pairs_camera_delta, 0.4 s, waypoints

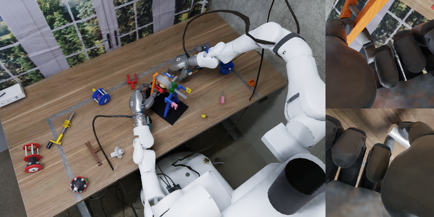R 71 -170 1327, -2 46 89, 69 65 -32, 11, tips -53 -144 231, -53 -164 233, -24 -130 145, -1 -129 144, 15 -131 138. L -46 -104 1165, 64 -50 58, -75 -58 32, 10, tips -51 159 218, -51 177 218, -26 152 124, -7 162 127, 13 158 114. Camera 1093, 0 -50 -87

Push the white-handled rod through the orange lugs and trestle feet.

R: position x=-6 y=+3 z=-5 rotation rx=-0.8 ry=-0.4 rz=+0.2 grip=-11 thumb thumb_x=-1 thumb_y=+1 thumb_z=+1 index index_x=+0 index_y=+0 index_z=+0 ring ring_x=+0 ring_y=+0 ring_z=+0 | L: position x=+0 y=+0 z=+0 rotation rx=-0.1 ry=+0.0 rz=+0.0 grip=-10 thumb thumb_x=+0 thumb_y=+0 thumb_z=+0 index index_x=+0 index_y=+0 index_z=+0
